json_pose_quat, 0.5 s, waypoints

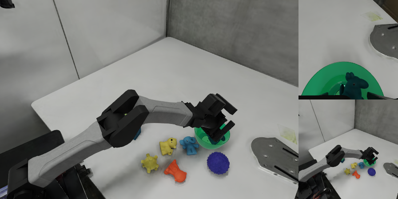R 631 -241 85, 73 -26 -63, -34 -94 0, 73. Camera 93 -361 718, 53 50 -69, 68 -73 0
{"arm": {"position": [0.631, -0.241, 0.085], "rotation": [0.072, 0.888, -0.155, 0.426], "gripper": 0.073}}

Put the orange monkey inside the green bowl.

{"arm": {"position": [0.637, -0.243, 0.114], "rotation": [0.077, 0.877, -0.154, 0.448]}}
